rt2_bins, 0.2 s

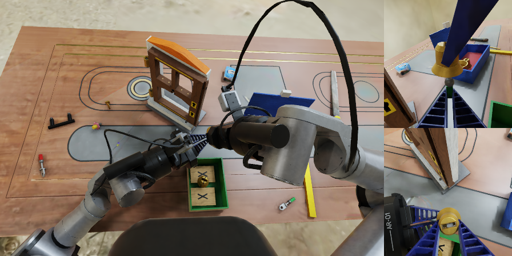R 391 -137 178, 52 26 -81, 31 -95 -10, 27. L 396 -125 120, 47 -88 -9, -88 -46 -15, 9. Camera 141 -7 723, 43 -10 -90, -5 -99 9

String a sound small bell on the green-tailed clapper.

0 128 128 126 128 128 128 255 128 128 127 129 128 128 255
